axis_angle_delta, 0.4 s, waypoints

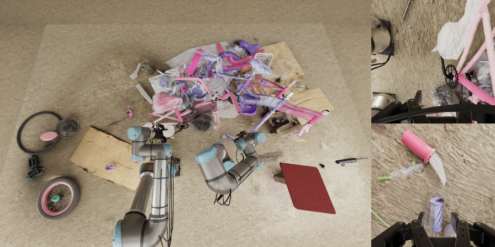R 251 -374 66, 13 15 -98, -77 64 0, 54. L 265 227 279, 11 -49 -87, 98 18 3, 61. Camera 94 113 1248, 25 -3 -97, -3 -100 2

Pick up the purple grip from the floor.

right position: -0.1 0.0 -4.7; rotation: -0.05 -0.02 1.00 0.5; gripper: 5.4
left position: -1.4 0.9 -0.2; rotation: 0.04 1.00 0.01 1.5; gripper: 6.2
